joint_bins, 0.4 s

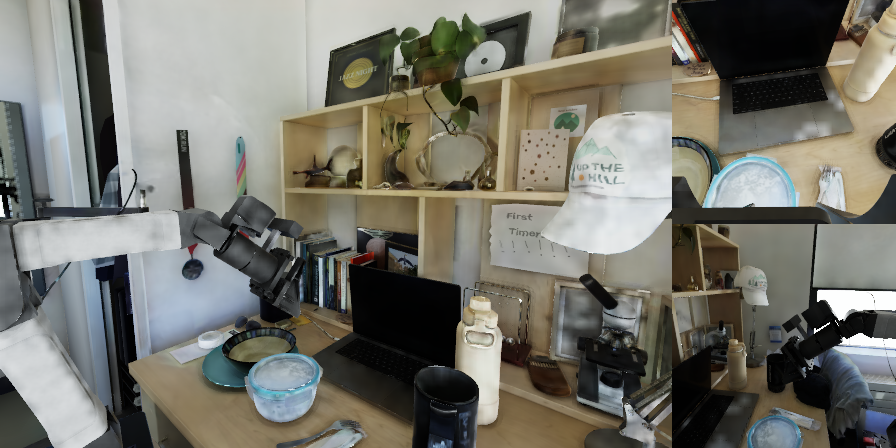R joints -4 72 74 -40 -2 -2, 345 -16 257, 78 -1 -62, -1 -100 0, 52. Camera 9 -559 517, 65 75 -13, 76 -65 -1

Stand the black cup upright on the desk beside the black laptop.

72 171 172 121 111 116 173
